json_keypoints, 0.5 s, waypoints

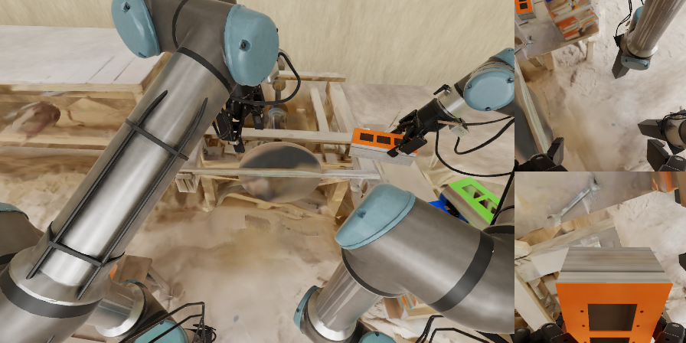R 516 -351 405, 14 44 -89, -95 30 0, 82. L 361 66 534, -12 -23 -97, -91 42 1, 88. Camera -71 37 896, 68 2 -73, 4 -100 1
{"right": {"points": [499.8, -403.4, 511.5, 565.2, -366.4, 405.0, 467.8, -335.5, 404.9]}, "left": {"points": [375.3, 93.4, 650.1, 312.2, 88.7, 534.8, 410.0, 43.8, 533.3]}}

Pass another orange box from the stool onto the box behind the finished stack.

{"right": {"points": [511.0, -610.8, 415.6, 565.9, -564.6, 309.5, 478.5, -544.8, 310.7]}, "left": {"points": [375.2, 93.4, 650.3, 312.0, 88.8, 535.0, 409.8, 44.0, 533.5]}}
